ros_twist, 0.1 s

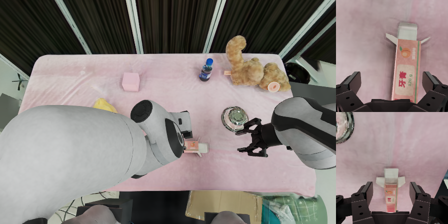R 320 -281 150, -2 50 -87, -100 -2 0, 52. L 342 -64 86, 3 -41 -91, -99 -13 3, 85. Camera 154 -4 825, 37 1 -93, 4 -100 1

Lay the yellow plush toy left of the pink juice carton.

right_twist: {linear: {x: 0.000, y: 0.000, z: 0.000}, angular: {x: 0.00, y: 0.00, z: 0.00}}
right_gripper: {position: 0.052}
left_twist: {linear: {x: 0.028, y: 0.071, z: 0.011}, angular: {x: 0.04, y: 0.06, z: 0.30}}
left_gripper: {position: 0.085}
